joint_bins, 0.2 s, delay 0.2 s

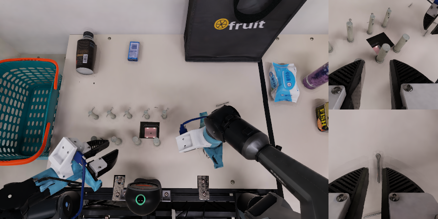R joints 33 89 -47 2 59 -69, 182 -155 31, -10 -3 -99, 97 22 -11, 18. L joints 13 37 -10 -61 57 77, 160 142 109, 51 -63 -58, -62 -74 26, 32. Camera 107 -24 691, 29 1 -96, 1 -100 -1

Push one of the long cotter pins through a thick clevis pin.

129 129 129 128 125 129 48 128 128 128 128 128 128 88
